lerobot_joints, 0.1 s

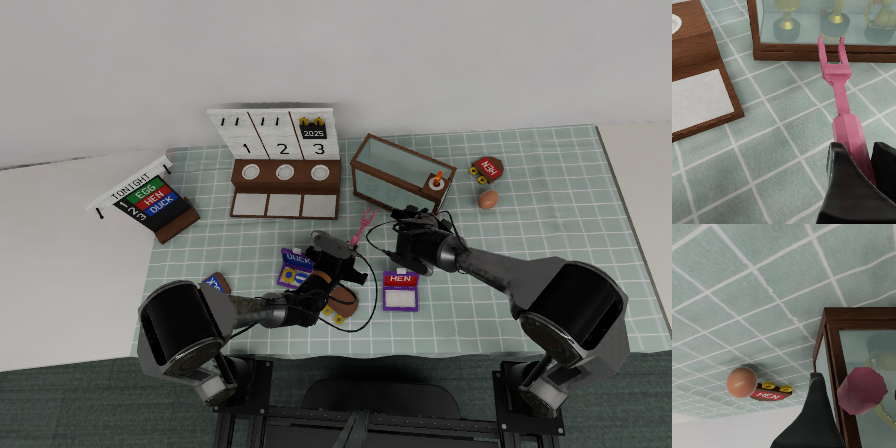R joints 49 104 -59 -47 49 -73, 331 -130 88, 51 -26 -82, 47 88 1, 49. L joints -53 100 -27 -41 -38 19, 275 48 68, 72 -38 -58, -47 -88 0, 16. Camera 0 0 850, 39 10 -91, 2 -100 -9
{"right_j1.pos": 48.6, "right_j2.pos": 103.8, "right_j3.pos": -59.5, "right_j4.pos": -47.3, "right_j5.pos": 48.6, "right_j6.pos": -73.3, "right_grip.pos": 50, "left_j1.pos": -53.2, "left_j2.pos": 100.2, "left_j3.pos": -27.2, "left_j4.pos": -40.7, "left_j5.pos": -38.0, "left_j6.pos": 18.7, "left_grip.pos": 16}

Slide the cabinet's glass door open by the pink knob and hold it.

{"right_j1.pos": 48.7, "right_j2.pos": 104.0, "right_j3.pos": -59.2, "right_j4.pos": -47.6, "right_j5.pos": 49.0, "right_j6.pos": -72.8, "right_grip.pos": 50, "left_j1.pos": -53.2, "left_j2.pos": 100.2, "left_j3.pos": -27.2, "left_j4.pos": -40.7, "left_j5.pos": -38.0, "left_j6.pos": 18.7, "left_grip.pos": 0}
